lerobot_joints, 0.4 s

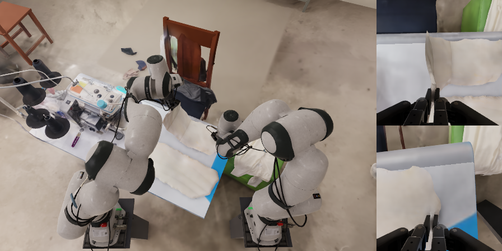R joints 5 16 17 -152 -14 168 67, 381 -208 27, 2 3 -100, -52 -86 -4, 9. L joints 86 -39 -104 -107 -49 109 26, 508 68 233, -6 -11 -99, -46 -88 13, 9. Camera -145 -40 1288, 46 1 -89, -1 -100 -2
{"right_j1.pos": 5.2, "right_j2.pos": 15.5, "right_j3.pos": 17.2, "right_j4.pos": -151.7, "right_j5.pos": -14.4, "right_j6.pos": 167.9, "right_j7.pos": 66.6, "right_grip.pos": 10, "left_j1.pos": 85.5, "left_j2.pos": -39.3, "left_j3.pos": -103.7, "left_j4.pos": -107.5, "left_j5.pos": -48.6, "left_j6.pos": 108.8, "left_j7.pos": 25.8, "left_grip.pos": 10}

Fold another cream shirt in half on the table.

{"right_j1.pos": 5.2, "right_j2.pos": 15.2, "right_j3.pos": 17.2, "right_j4.pos": -152.1, "right_j5.pos": -14.4, "right_j6.pos": 167.9, "right_j7.pos": 66.6, "right_grip.pos": 43, "left_j1.pos": 84.2, "left_j2.pos": -39.5, "left_j3.pos": -103.2, "left_j4.pos": -106.9, "left_j5.pos": -48.1, "left_j6.pos": 108.3, "left_j7.pos": 24.1, "left_grip.pos": 0}
